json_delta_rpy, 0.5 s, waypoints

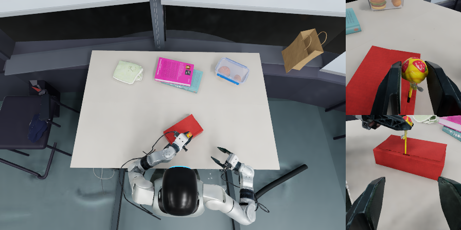R 188 -201 122, 55 82 -17, 83 -56 -1, 54. L 281 -65 129, 67 -68 -30, -71 -71 1, 23. Camera 57 32 1079, 33 -1 -94, 2 -100 1

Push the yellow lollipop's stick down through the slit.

{"right": {"rotation": {"roll": 0.1, "pitch": 0.0, "yaw": 0.0}, "grip": 0.65}, "left": {"position": {"x": 1.3, "y": -2.1, "z": -7.2}, "rotation": {"roll": -0.5, "pitch": -0.5, "yaw": 0.0}, "grip": 0.14}}
